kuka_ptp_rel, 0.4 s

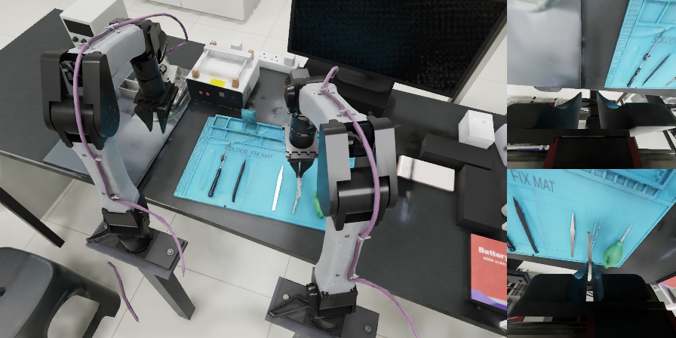R joints 28 104 80 -61 2 8, 281 -79 93, 9 1 -100, 34 -94 2, 6. L joints 15 98 80 -72 1 6, 263 302 127, 0 -1 -100, 16 -99 1, 32. Camera -199 -146 783, 53 21 -82, 36 -93 0

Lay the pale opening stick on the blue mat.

R: PTP_REL {A1 9.46, A2 10.43, A3 5.28, A4 3.80, A5 -0.28, A6 15.57}
R: GRIP(0.0)
L: PTP_REL {A1 0.25, A2 0.22, A3 0.38, A4 0.04, A5 0.16, A6 0.39}
L: GRIP(32.4)
